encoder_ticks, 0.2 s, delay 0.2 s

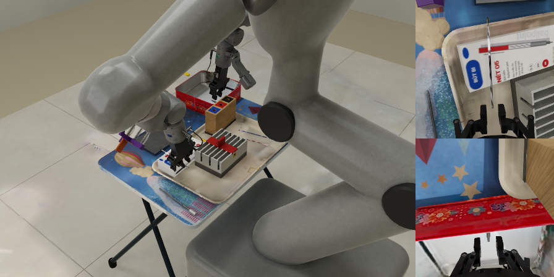R joints 51 32 -98 -61 -64 -29 33, 431 -222 40, 17 0 -99, -1 100 0, 21. L joints -28 53 86 -100 -103 19 31, 239 154 66, 13 -31 -94, -5 -95 30, 16. Camera -432 811 860, 53 -60 -61, -75 -66 0
2630,2417,932,1355,1325,1715,2420,21,1732,2652,3030,910,873,2266,2396,16

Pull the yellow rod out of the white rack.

2650,2449,963,1103,1424,1768,2649,22,1742,2601,3039,977,886,2257,2374,14
